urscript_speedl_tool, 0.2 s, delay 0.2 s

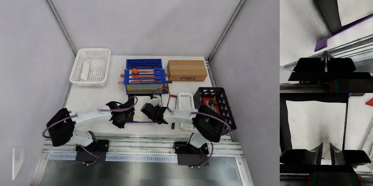R 88 931 389, -1 75 66, 100 -1 2, 25. L -127 915 292, 7 99 15, 88 1 -48, 0. Camera 960, 0 86 51, 100 0 0

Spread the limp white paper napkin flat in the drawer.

speedl(in_tool([0.019, -0.017, 0.011, 0.00, 0.00, 0.00]), a=5) # right
rq_move(180) # right
speedl(in_tool([0.000, 0.000, 0.000, 0.00, 0.00, 0.00]), a=5) # left
rq_move(255) # left
